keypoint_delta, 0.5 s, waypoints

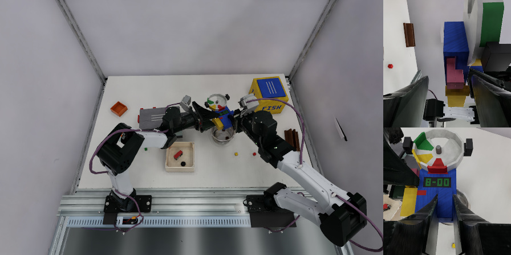R 150 710 477, -44 24 87, 89 2 45, 16. L 86 751 490, 91 1 41, 1 -100 1, 59. Camera 966, -2 86 51, 100 2 0

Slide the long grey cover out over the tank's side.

R536495560516496509488495494 L431486491519565488470566486
